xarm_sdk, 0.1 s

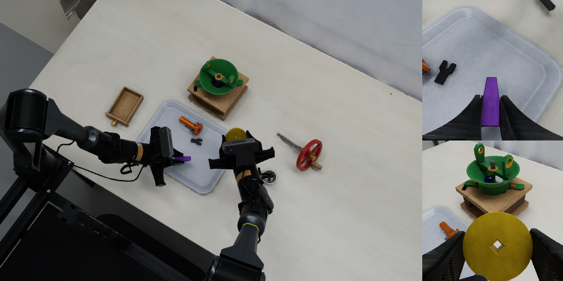R 321 -125 167, 64 61 -47, 68 -73 0, 56. L 217 -5 57, 45 -54 -71, -77 -64 0, 15. Camera -31 -272 1307, 26 17 -95, 54 -84 0
right.set_servo_cartesian([321.4, -124.8, 167.5, -179.4, -62.1, 42.7])
right.set_gripper_position(477)
left.set_servo_cartesian([217.4, -5.2, 56.8, 180.0, -44.6, -50.5])
left.set_gripper_position(131)

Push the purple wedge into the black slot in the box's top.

right.set_gripper_position(388)
left.set_servo_cartesian([217.6, -5.5, 57.1, 179.8, -44.8, -50.2])
left.set_gripper_position(0)
